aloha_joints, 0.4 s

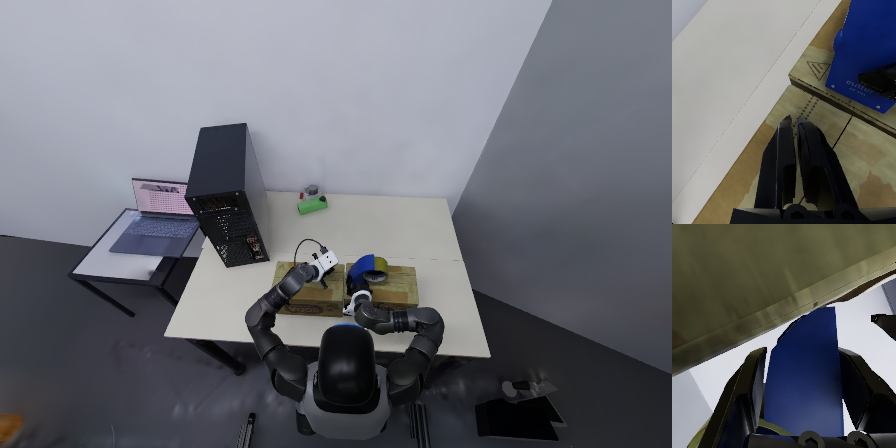R joints -78 -46 85 -32 -81 35 77, 344 -26 183, 92 16 -37, 2 91 42, 45. L joints -76 53 -36 -7 -52 68 -23, 374 60 197, 54 -52 -66, -80 -55 -22, 4. Camera -127 14 1055, 64 4 -77, 5 -100 -1
[-1.326, 0.933, -0.623, -0.116, -0.899, 1.187, -0.394, 0.05, -1.359, -0.806, 1.476, -0.563, -1.412, 0.608, 1.344, 0.54]

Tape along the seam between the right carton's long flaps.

[-1.335, 0.687, -0.613, -0.094, -0.932, 1.288, -0.164, 0.04, -1.297, -1.038, 1.477, -0.672, -1.364, 0.599, 1.209, 0.23]
